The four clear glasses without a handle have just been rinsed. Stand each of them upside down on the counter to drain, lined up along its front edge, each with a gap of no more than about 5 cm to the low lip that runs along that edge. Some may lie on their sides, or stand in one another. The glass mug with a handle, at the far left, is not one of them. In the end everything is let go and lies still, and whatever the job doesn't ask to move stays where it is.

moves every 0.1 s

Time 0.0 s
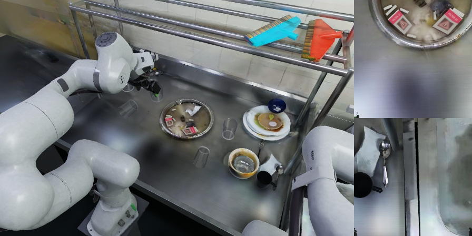C543 R625642364525587543588498453087e540600238 L468644449525587543587499451088e409600310

L507504502500501500464
L513507504500503500464
L526514508500505500465
L538519511501508500479
L541519511500508500494
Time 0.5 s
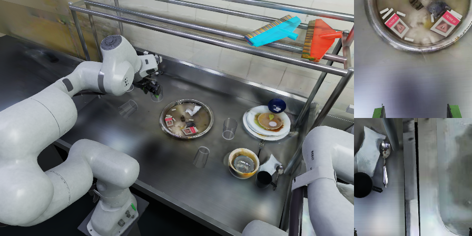C543 R625642364525587543588498453087e540600238 L473647450526587543585501448052e408598313

L545521512499509500500
L546522513499509499500
L549522514499510499500
L540517511499508499500
L540518511499509499500
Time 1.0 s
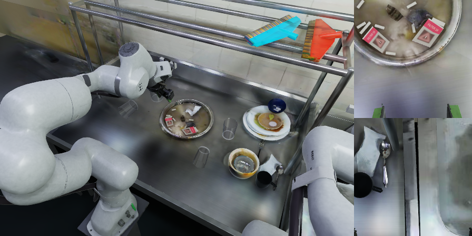C543 R625642364525587543588498453087e540600238 L486656454529587540580501440052e410588325

L542517513500510499500
L546517515500511499500
L539513513500509499500
L541515514499509500500
L543515515500509500500
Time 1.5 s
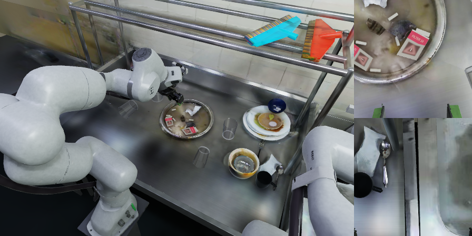C543 R625642364525587543588498453087e540600238 L498663457532587537574501433052e414581337

L548517516500510499500
L541514514500509499500
L542516515499509500500
L543517516500509500500
L547519518500510499500
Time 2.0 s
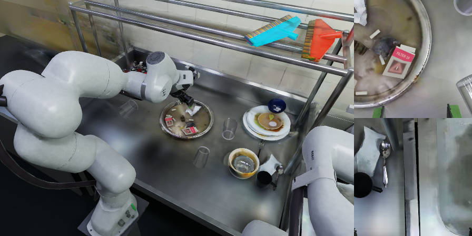C543 R625642364525587543588498453087e540600238 L512669460535587534567502426052e422575351

L539515515500508499500
L540518516500508499500
L542518517500509499500
L546519518500510499500
L539515516500508499500
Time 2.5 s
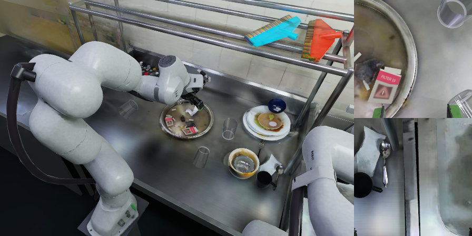C543 R625642364525587543588498453087e540600238 L525676464539587530559501420052e431573364

L540517517501508500500
L542518517501508500500
L546520518501509500500
L539516516501508499500
L541517517502508500500
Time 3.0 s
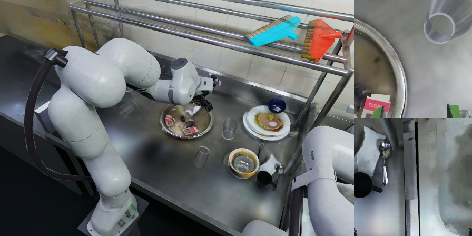C543 R625642364525587543588498453087e540600238 L537683467541587526552501414052e443574374

L542518518502508500500
L545519518502509500500
L539516517502507499500
L537516516502507499500
L534514514502506499500
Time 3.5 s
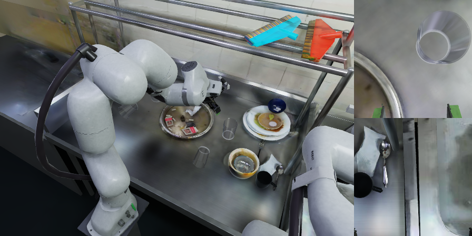C543 R625642364525587543588498453087e540600238 L549690471543587523544502410052e455577382

L531511512502506499500
L528509511502505499500
L524507510501504499500
L519505509501503499500
L516504508501503499500
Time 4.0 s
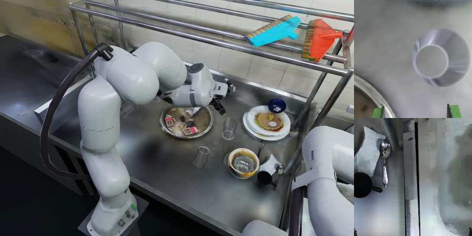C543 R625642364525587543588498453087e540600238 L556694473544587522540503408052e462580386

L515503507501503499500
L514503506501503499500
L514503506500503499500
L514503507500503499500
L512502506
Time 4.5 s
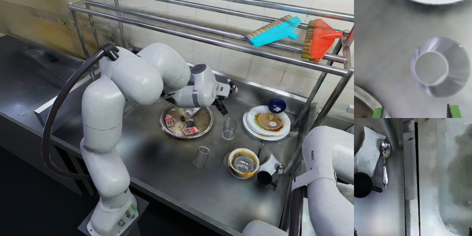C543 R625642364525587543588498453087e540600238 L559695474544587521538503408052e465581387

L510501506
L507500504
L506499504
L505499503
L505499503
L505499503
L505499503
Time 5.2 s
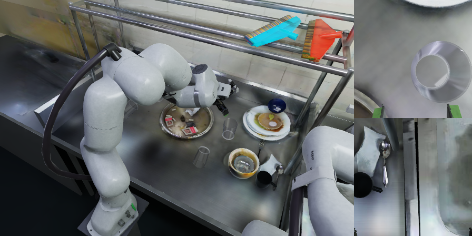C543 R625642364525587543588498453087e540600238 L561695475544587521538504407052e466582388

L504499503
L504500502
L503500501
hold
hold
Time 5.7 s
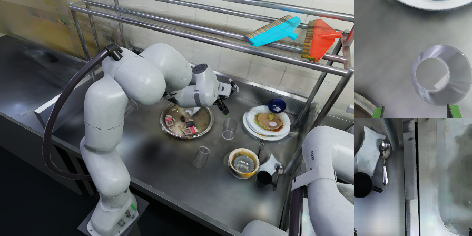C543 R625642364525587543588498453087e540600238 L561695475545587521537503407052e466583388

hold
hold
hold
hold
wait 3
R495503502 L504506502
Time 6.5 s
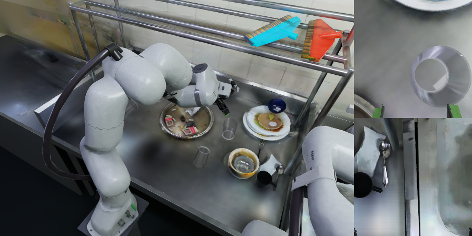C543 R625642364525587543588498453087e540600239 L562695475545587520536503407052e467583389

R491505505498500501500 L509511504
R481510510497499502500 L517522508
R472514515495499503500 L524531512
R472513515496500503500 L523529512
R467516517495500504500 L519532513
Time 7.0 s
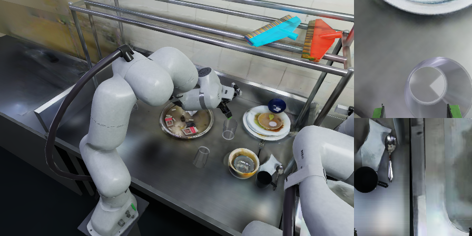C543 R620646366524588540589496454087e541599239 L567703476545587518536501407052e472587393

R464518519494500505500 L515532514
R463519519494500505500 L511529512
R461520521493500505500 L507529511503499499500
R459522521493500506500 L504529510503499499500
R461521520493500506500 L502527509
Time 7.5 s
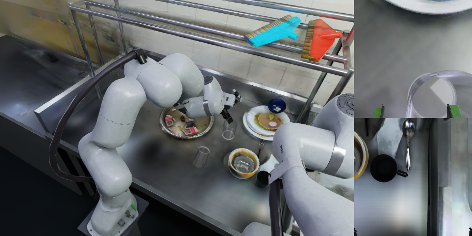C543 R607653373520592534590496456087e544595242 L570715479546587518536501407052e478594399

R460520521492500506500 L501524508
R459520522492500506500 L501519507
R460517522493500505500 L501515506
R459517523492500505500 L501508505
R458517524492500506500 L501502504
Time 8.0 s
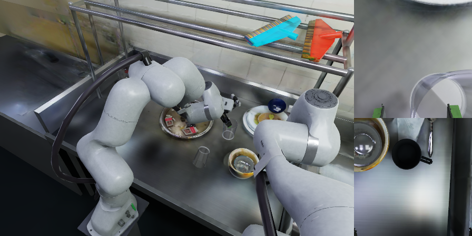C543 R594661379516595526590496457087e548589248 L570723480546587518536501407052e480598403

R460516523493500506500 L500499504
R459516524492500506500 L499499503503499500460
R458517525492500506500 L499499503503499500460
R460516524492500506500 L499499503503499500460
R458517525492500506500 L499499503503499500463
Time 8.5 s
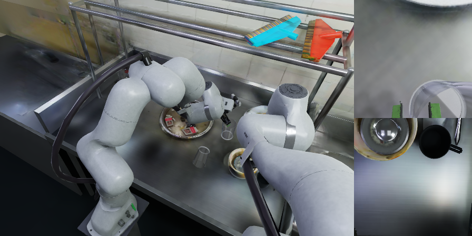C543 R582667385512597519591497459087e551583257 L571723480546587518536501407023e480598404

R457518526493500506500 L499499503503499500477
R458517525493500506500 L498500502502500501486
R457517526494500508500 L498501501502500501487
R456517528495500509500 L498501501502500501487
R459516528496500509500 L498501501
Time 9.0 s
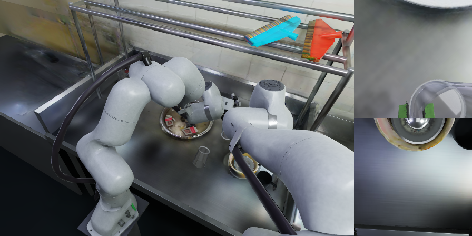C543 R567675392505599511592500461087e556577270 L571722480546587519536501407013e480598404

R458515530497500511500 L498495501
R456515531498500513500 L498489500
R459513530499501514500 L497485500
R462511530501501516500 L496470498
R465509529502500517500 L496456496
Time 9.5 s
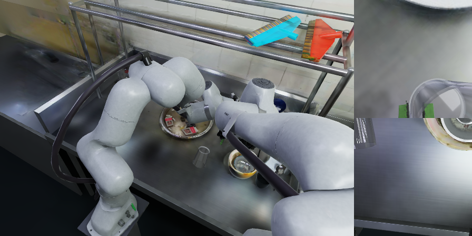C543 R554680401490599510591513460087e560574283 L571721482546586520536503407013e480598403

R471506525503499516500 L496449493
R478502522504499515500 L492442488497499499490
R482499520505499515500 L486440484495498498490
R484498519506500515500 L480440482493498498490
R487497515505500511500 L479452483494498500490
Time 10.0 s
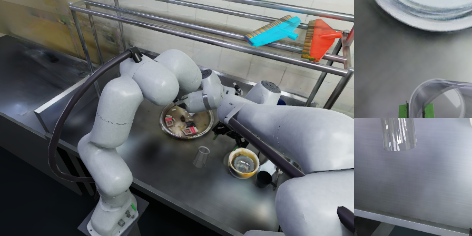C543 R547682407472595514587531461087e563573289 L571704482549585519535500406013e475591397

R487497515506500513500 L470457481489497497490
R486497516508500515500 L462462479484496494490
R488497514507499513500 L464470481485496494490
R490499514508500515500 L460474481483496491490
R489499515509500517500 L459478479481497489490
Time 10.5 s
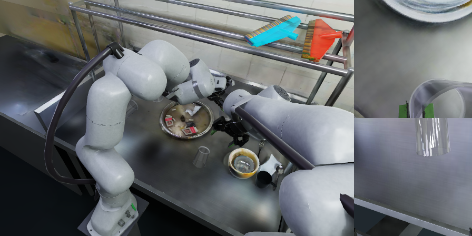C543 R542680412456587522579549464087e565573291 L561695479555583507539481410013e465584395

R487498517510501519500 L458481477478497487490
R488499517511501519500 L456482477477497486490
R488499518511501520500 L456481478476496486490
R487499517511501520500 L456480478476496485490
R487499517510501520500 L457480478476496485490
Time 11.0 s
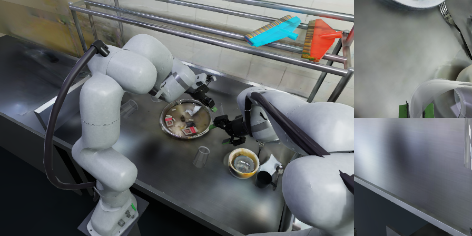C543 R539679418438572533565570470087e568573296 L549693476568573488537453420013e457582395

R486498516510500521500 L458480478476496485490
R486496517510500521500 L458481478476496485490
R486495519511500521500 L459481478476496485490
R486494521511501521500 L459481478475496485490
R486493523512501521500 L460483479475496485490
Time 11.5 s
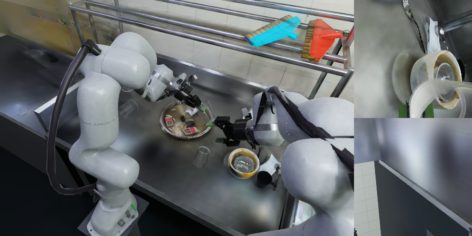C543 R534678423422546542542589479087e570574305 L532688471582550472527424442013e450582399

R487494524512501521500 L461485480474495485490
R488494525512501521500 L461487482474495486490
R489494526512501522500 L461489482473496486490
R490495526512501522500 L461489483472496486490
R487495530511501521500 L461490483471496486490
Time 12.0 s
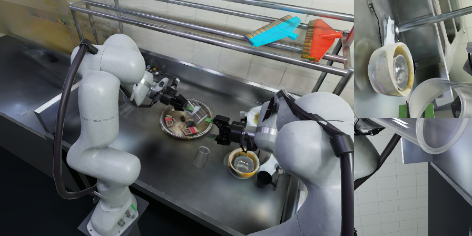C543 R528676429413518546516598491087e572577317 L517685467590525466513407466013e445584405

R485496533511502519500 L463491484472496487490
R488497529508502514500 L473492486477497490490
R487498527506501509500 L479493487480498492490
R486497524504501505500 L485493488483499494490
R486494521504501503500 L488492488484499495490
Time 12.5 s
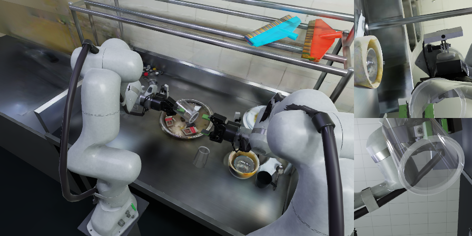C543 R523677437412503548502600497087e574582329 L507686465594507466502401485013e442589413

R486493518503501502500 L489491489485499496490
R488494516503501502500 L490491490486500496490
R491497513 L492491490488500497490
R491499512 L493491490489500497490
R491500512 L493491491489500498490
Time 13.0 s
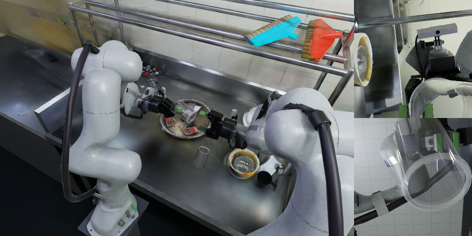C543 R520676440412501548500600499087e573583332 L505686464594501467498400491013e441591416

R490500513 L492491491489500497490
R490500513 L491491491488500497490
R492500512 L493491491489500498490
R494500510 L495492491490501499490
R496500508 L497491492492501499490
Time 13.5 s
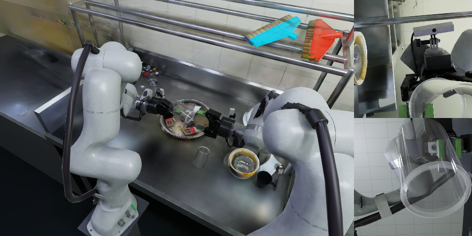C543 R518675442412500548500600499087e573584333 L503686464595498468496400495013e440592417

R497500507 L498490492492501499490
R497500507 L498490492492501499490
R497500505 L498490492492501499490
R497500504 L498490492492501499490
R498500503 L498490492492501500490
